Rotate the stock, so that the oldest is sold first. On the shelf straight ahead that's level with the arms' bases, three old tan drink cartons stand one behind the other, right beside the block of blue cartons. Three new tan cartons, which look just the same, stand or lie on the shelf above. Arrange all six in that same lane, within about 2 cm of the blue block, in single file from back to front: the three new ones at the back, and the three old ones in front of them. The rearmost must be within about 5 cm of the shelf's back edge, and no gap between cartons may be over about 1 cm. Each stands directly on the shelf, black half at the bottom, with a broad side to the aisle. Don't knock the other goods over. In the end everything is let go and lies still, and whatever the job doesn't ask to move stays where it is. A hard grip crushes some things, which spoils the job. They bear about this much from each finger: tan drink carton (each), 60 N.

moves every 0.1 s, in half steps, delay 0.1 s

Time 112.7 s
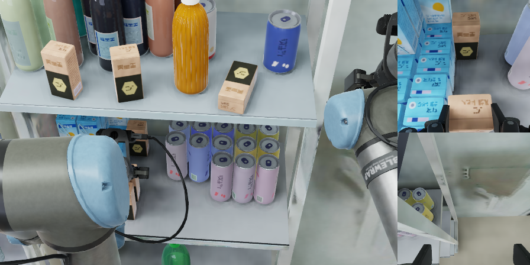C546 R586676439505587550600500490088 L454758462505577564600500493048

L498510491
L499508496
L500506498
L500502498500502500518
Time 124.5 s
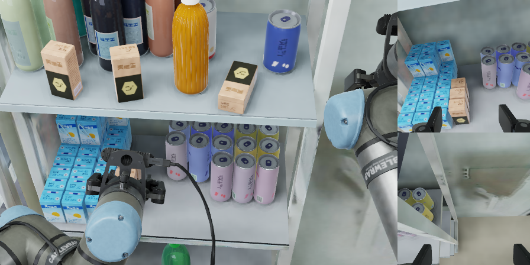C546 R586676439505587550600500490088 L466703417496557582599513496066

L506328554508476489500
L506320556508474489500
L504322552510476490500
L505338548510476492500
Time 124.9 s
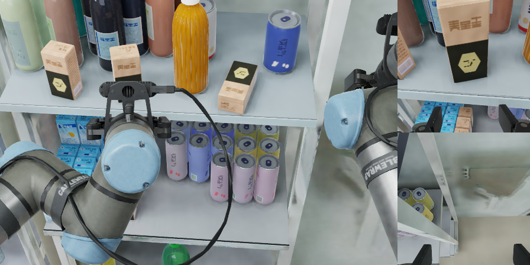C546 R586676439505587550600500490088 L466672427487554583599506512066

L505362540507480493500
L504392531505484493500
L501432518505490495500
L500472508
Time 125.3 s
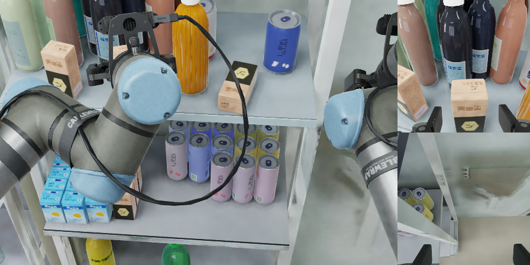C546 R586676439505587550600500490088 L467647434479551584597500524066

L500494502
hold
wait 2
L498508510
L496514520
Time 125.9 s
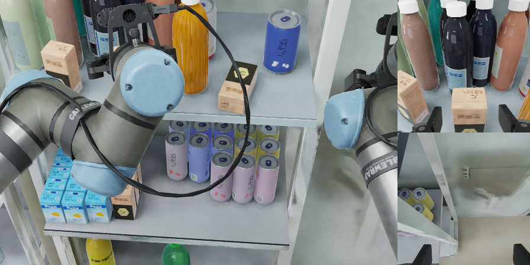C546 R586676439505587550600500490088 L467645434478550584597500525066

L493520525500502500500
L493520523
L495516517
L497514516
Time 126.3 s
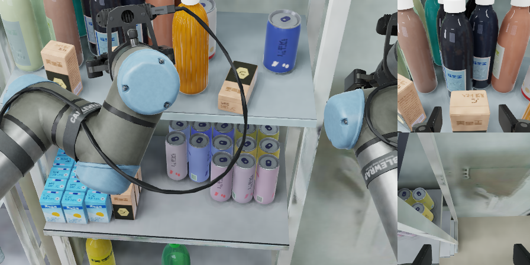C546 R586676439505587550600500490088 L466648438479550584597500524066

L497514516
L497516518
L496510509
L498508508
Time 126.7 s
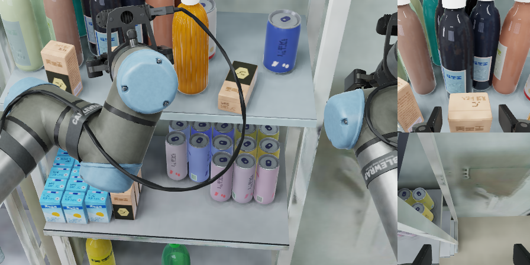C546 R586676439505587550600500490088 L466650441479550584597500524066

L496508509
L498508510500500502464
L499506506498500502464
L500502500500500500466
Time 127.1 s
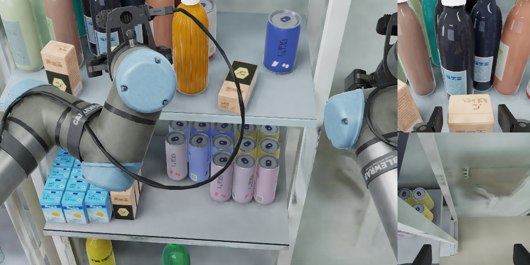C546 R586676439505587550600500490088 L465651442479550584597500524057

L500500500500500500481
L500502500500500500482
L500502502500500500482
L500498500500500500482
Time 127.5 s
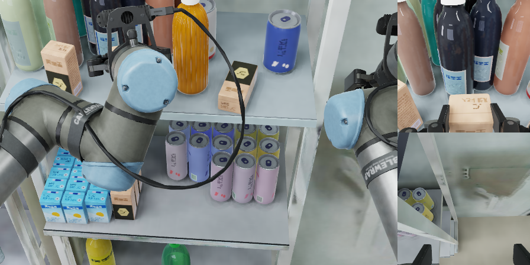C546 R586676439505587550600500490088 L465652442479550584597500524049

L500494498
L500486490
L501480482
L503476476
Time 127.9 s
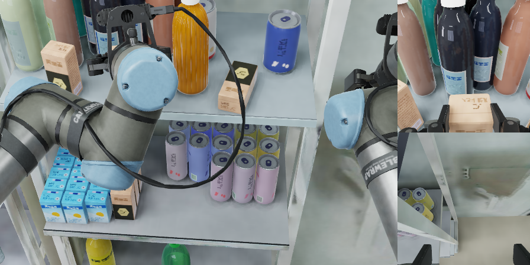C546 R586676439505587550600500490088 L465650442479550584597500524049

L502480480
L500488488
L499494496
hold
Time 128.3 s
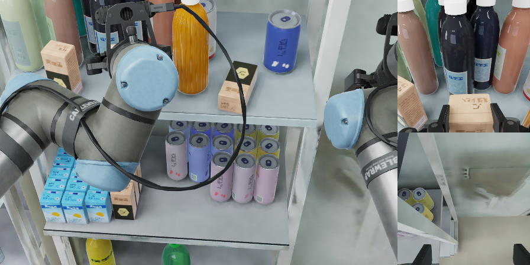C546 R586676439505587550600500490088 L466647439479550584597500524049

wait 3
L503500484504504499490
L508502447516514499490
L507508398531528500490
L495520365541536498490
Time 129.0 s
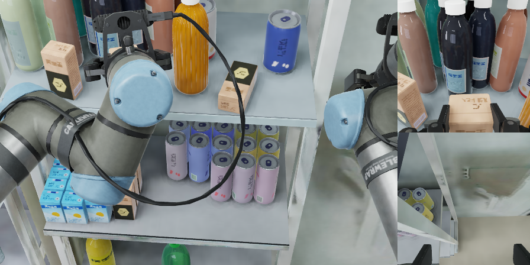C546 R586676439505587550600500490088 L466647433484545588598498519049

L478532359542536494490
L468540380536530491490
L472532421523520494490
L484518464513510498490
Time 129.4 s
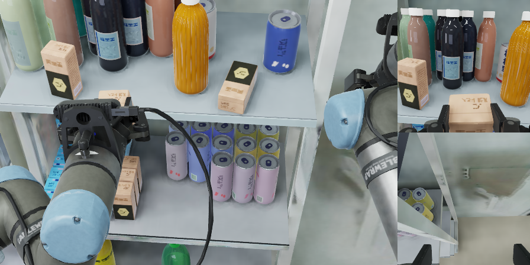C546 R586676439505587550600500490088 L463653410504522597600493497049

L495504493
L500502500
hold
hold
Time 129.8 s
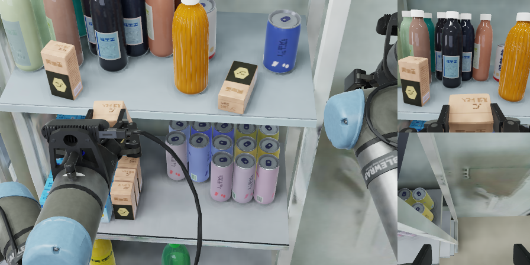C546 R586676439505587550600500490088 L461654407507518598600493494049

hold
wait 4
L508516510498498502490
L532558535493498507490
L554622569485496515490
